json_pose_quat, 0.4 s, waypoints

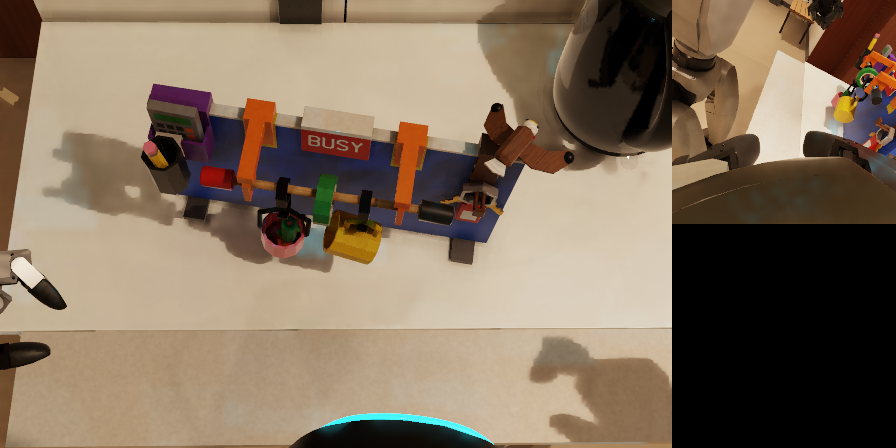R 199 -275 188, -6 95 -32, 87 21 44, 31, tips -30 64 127, -27 102 122, -56 44 54. L 199 274 184, -1 -89 -45, 90 -21 39, 31, tips 7 66 131, 4 103 134, 43 41 59. Camera 16 30 871, 40 2 -92, 10 -100 2
{"right": {"position": [0.199, -0.275, 0.188], "rotation": [0.318, -0.397, -0.709, -0.490], "gripper": 0.031, "thumb": [-0.030, 0.064, 0.127], "index": [-0.027, 0.102, 0.122], "middle": [-0.056, 0.044, 0.054]}, "left": {"position": [0.199, 0.274, 0.184], "rotation": [0.440, 0.724, 0.450, -0.281], "gripper": 0.031, "thumb": [0.007, 0.066, 0.131], "index": [0.004, 0.103, 0.134], "middle": [0.043, 0.041, 0.059]}}

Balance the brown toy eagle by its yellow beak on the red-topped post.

{"done": true}
